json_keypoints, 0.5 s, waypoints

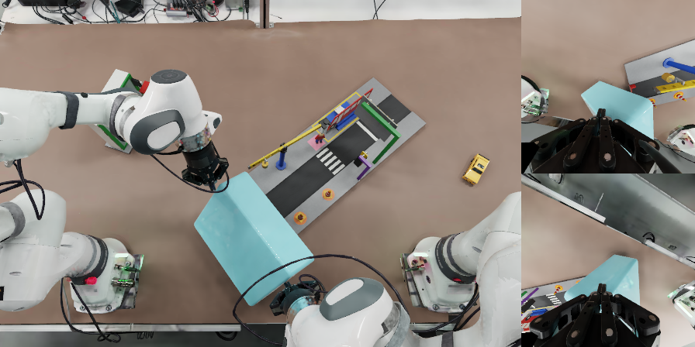R -84 -43 209, 32 13 -94, -44 90 -2, 0. L 183 163 214, -35 -11 -93, 32 -95 -1, 0. Camera -80 21 1045, 34 1 -94, 0 -100 -1
{"right": {"points": [-122.9, -58.5, 321.9, -80.0, -52.0, 209.6, -88.9, -33.8, 209.1]}, "left": {"points": [225.1, 175.3, 326.0, 186.2, 153.1, 214.2, 179.8, 172.0, 214.5]}}

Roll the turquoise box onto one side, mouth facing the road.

{"right": {"points": [-121.7, -51.7, 323.5, -78.1, -43.9, 211.5, -86.7, -25.9, 211.2]}, "left": {"points": [217.5, 175.6, 327.8, 178.2, 152.9, 216.3, 171.8, 172.1, 216.4]}}
